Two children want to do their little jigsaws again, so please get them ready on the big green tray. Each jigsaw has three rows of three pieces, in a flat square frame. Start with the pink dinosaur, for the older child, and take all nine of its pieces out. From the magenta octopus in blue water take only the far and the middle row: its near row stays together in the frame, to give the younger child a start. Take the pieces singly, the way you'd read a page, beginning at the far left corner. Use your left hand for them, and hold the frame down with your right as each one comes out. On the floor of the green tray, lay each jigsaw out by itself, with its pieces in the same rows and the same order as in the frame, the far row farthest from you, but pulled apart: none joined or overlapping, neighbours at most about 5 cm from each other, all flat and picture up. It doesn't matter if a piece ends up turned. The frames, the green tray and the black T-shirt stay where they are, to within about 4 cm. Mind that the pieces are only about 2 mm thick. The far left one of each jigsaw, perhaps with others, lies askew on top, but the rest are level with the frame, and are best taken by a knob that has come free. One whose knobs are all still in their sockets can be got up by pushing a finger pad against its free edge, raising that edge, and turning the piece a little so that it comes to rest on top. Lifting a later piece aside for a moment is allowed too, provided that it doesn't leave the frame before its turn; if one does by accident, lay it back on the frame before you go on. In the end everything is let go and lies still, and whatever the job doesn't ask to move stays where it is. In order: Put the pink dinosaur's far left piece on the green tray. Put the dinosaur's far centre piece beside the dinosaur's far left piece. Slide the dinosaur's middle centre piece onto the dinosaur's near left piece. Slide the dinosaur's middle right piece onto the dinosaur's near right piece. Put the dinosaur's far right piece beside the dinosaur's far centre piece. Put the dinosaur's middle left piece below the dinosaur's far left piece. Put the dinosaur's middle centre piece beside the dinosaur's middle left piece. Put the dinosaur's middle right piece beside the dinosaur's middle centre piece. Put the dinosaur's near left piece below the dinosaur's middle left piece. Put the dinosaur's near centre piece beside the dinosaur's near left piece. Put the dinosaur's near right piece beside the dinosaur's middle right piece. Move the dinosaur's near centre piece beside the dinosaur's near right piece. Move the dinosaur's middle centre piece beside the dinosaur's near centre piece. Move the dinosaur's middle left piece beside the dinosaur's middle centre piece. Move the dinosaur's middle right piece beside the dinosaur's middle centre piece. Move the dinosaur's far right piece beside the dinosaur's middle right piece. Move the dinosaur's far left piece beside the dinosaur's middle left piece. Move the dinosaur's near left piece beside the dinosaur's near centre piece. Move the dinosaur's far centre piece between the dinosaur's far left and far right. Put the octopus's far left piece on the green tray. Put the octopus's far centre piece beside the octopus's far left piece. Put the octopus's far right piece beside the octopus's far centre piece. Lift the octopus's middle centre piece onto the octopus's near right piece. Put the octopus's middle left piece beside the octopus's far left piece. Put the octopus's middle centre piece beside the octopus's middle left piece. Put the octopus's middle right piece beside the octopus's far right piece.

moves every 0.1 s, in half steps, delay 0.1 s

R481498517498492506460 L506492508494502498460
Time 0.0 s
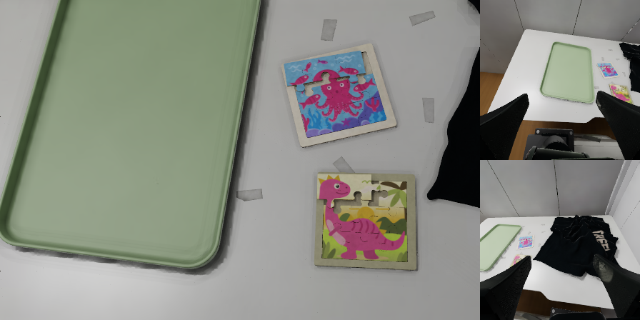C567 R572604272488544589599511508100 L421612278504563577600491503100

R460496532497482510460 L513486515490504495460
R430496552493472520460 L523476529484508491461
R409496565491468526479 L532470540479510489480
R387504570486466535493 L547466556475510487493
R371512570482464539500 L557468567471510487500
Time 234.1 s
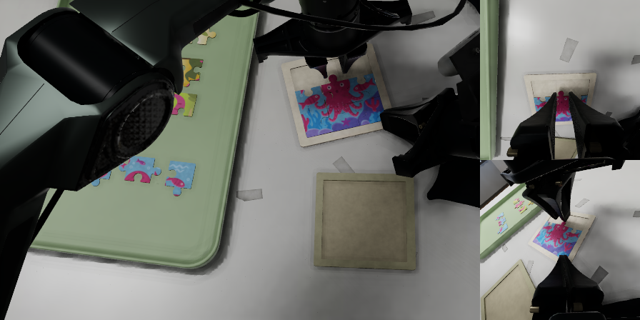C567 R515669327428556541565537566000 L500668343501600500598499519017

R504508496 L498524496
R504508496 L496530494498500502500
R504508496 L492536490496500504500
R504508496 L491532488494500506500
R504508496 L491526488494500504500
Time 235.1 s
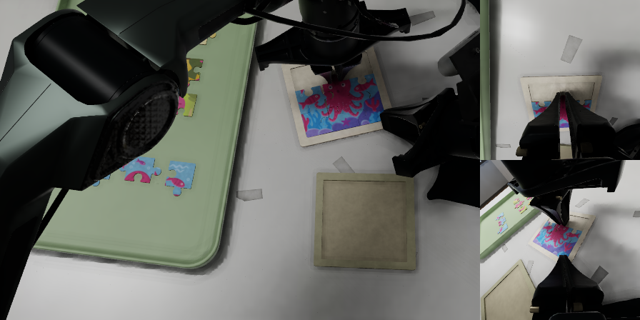C567 R515669327428556541565537566000 L500671343500600500598500519007

R504506496 L494514492
R504508496 L496502496
R504508496 L498488500500500500500
R504508496 L498484500
R504508496 L500482500
R504508496 L500484500
R504506496 L500484502
R504508496 L500484502
R504508496 L500484502
R504508496 L500484502
R504508496 L500484502
R504508496 L502486502
R504508494 L502490502
R504506496 L502494502
R504508496 L502496502
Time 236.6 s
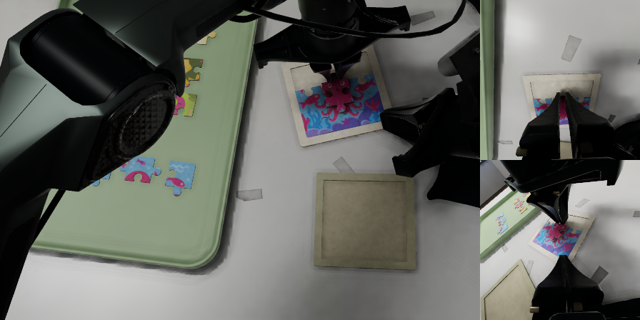C567 R515669327428556541565537566000 L500669343500600500598500519007

R504508496
R504508494
R504508496
R504506496 L510498503
R504508496 L520496505
R504508496 L534500508
R504508494 L540510504
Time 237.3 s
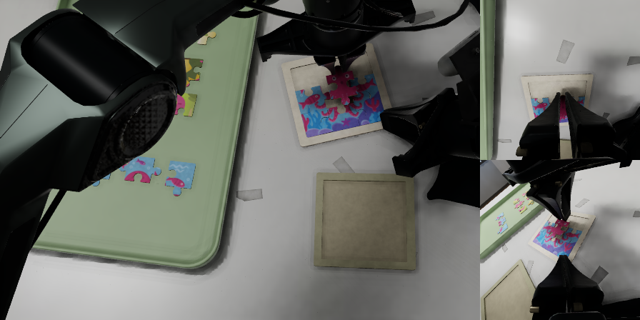C567 R515669327428556541565537566000 L503667345502600502598498519007

R504508496 L534518500
R504508496 L524520497
R504508496 L514520497
R504508496 L508518498
R504506496 L504516496
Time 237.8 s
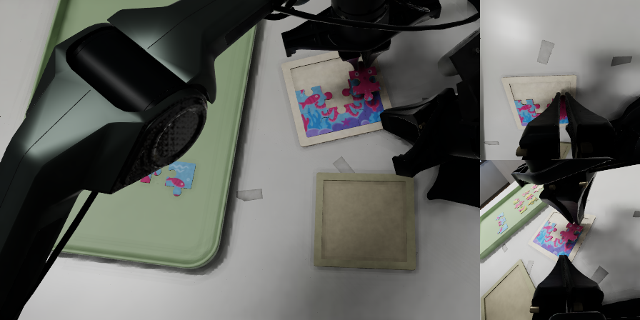C567 R515669327428556541565537566000 L508668345501600501598498518007

R504508494 L502514496
R504508496 L502514496
R504508496 L502514496
R504508494 L500512496
R504508496 L500510496
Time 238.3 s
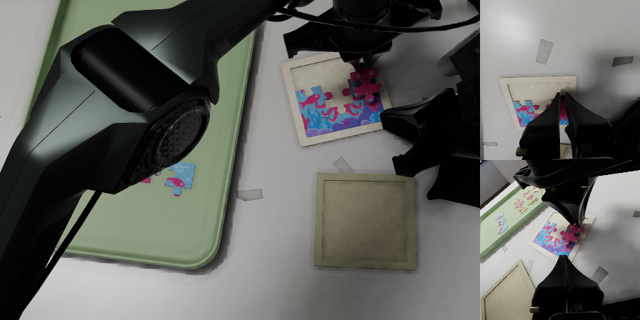C567 R515669327428556541565537566000 L508669345501600501598499519007

R504508496 L500506498
R504508494
R504508496
R504508496
R504508494
R504508496
R504506496
R504508494 L500500500500500500509
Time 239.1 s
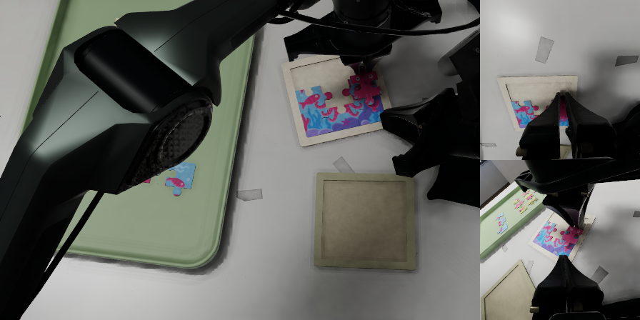C567 R515669327428556541565537566000 L508670345501600500598499519007

R504508496 L500500500500500500509
R504508496 L500502500500500500505
R504508496
R504508494
R504508496
R504508496 L500496498502522500500
R504508496 L498492498504544500500
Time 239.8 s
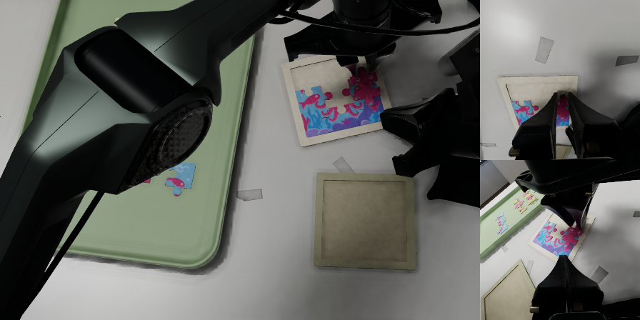C567 R515669327428556541565537566000 L508670344500600500598500518015

R504508494 L494482498510584498530
R504508496 L492466500514612493530
R504508496 L480460499517628489515
R504506494 L468460496517632489500
R502504496 L466470496517632487500
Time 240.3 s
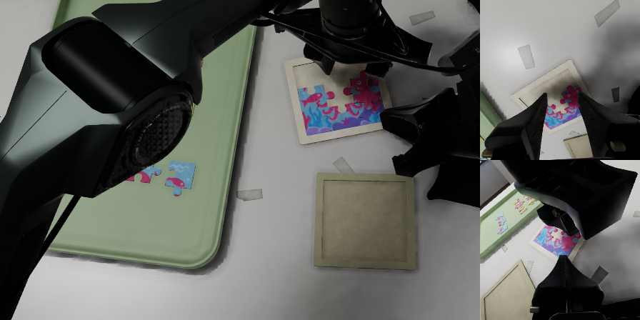C567 R515669327428556541565537566000 L503667342504600503584498446044

R502504496 L468476500517632487500
R502504496 L478482503515616487500
R502504496 L486486505515598489500
R502504496 L496492498513558489500
R502504496 L502498492509528490500
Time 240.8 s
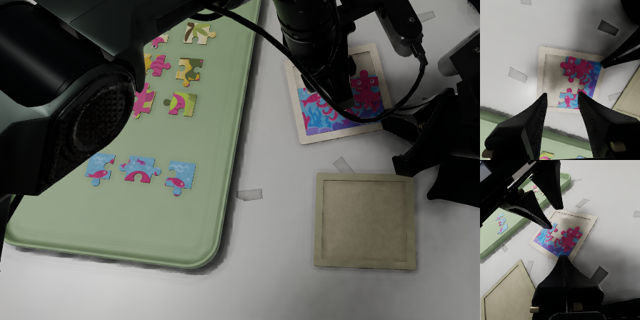C567 R515669327428556541565537566000 L497666341513599502522499403044

R502504496 L506500494509508490500
R502504496 L508498496509502490500
L508492500508502492500
L510488503506500494500
L510486505506500494500
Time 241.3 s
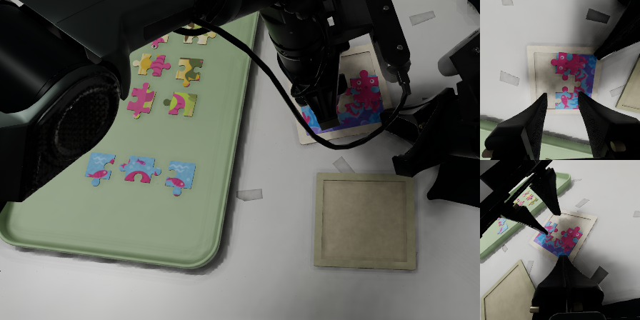C567 R515669327428556541565537566000 L497668339516599504519501402044

L508486506504500496500
L506488506
L506488504
L506488504
L506492504
